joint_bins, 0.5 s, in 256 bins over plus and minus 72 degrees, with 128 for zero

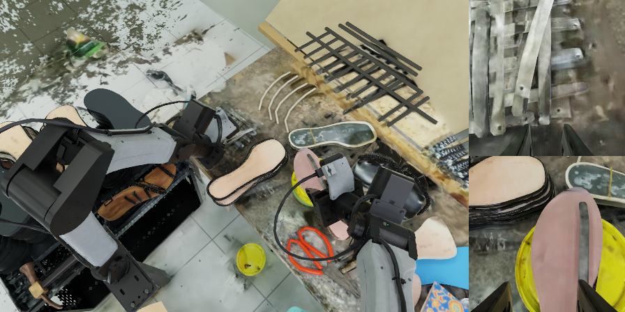R joints 20 118 90 -29 -32 -40, 440 17 121, 24 66 -71, 94 -35 0, 45. L joints 10 101 47 -6 8 14, 384 287 23, 52 -5 -85, -10 -100 0, 23. Camera 152 -4 766, 30 30 -91, 70 -72 -1

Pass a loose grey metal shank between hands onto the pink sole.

128 128 128 128 128 128 118 128 128 128 128 128 128 63
